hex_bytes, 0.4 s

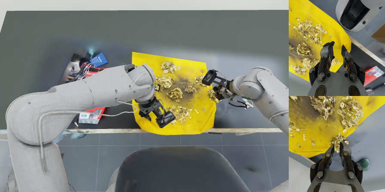R 349 812 277, -21 96 16, 60 0 80, 16. L 36 766 151, 24 91 -33, -82 0 -58, 20. Camera 847, 0 95 31, 100 0 0

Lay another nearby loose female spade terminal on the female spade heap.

7F77FD80B8047F57FCFFF83E679A5E6F5760ACDD49
